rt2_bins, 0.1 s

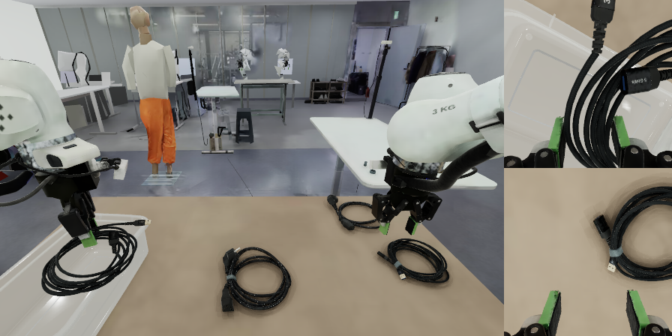R 470 -377 130, 0 -1 -100, 2 -100 1, 55. L 422 319 153, -7 -14 -99, -89 -43 12, 39. Camera 25 -32 507, 90 0 -43, 0 -100 0

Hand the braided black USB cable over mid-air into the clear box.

0 130 117 124 128 129 132 85 126 134 128 128 127 124 255
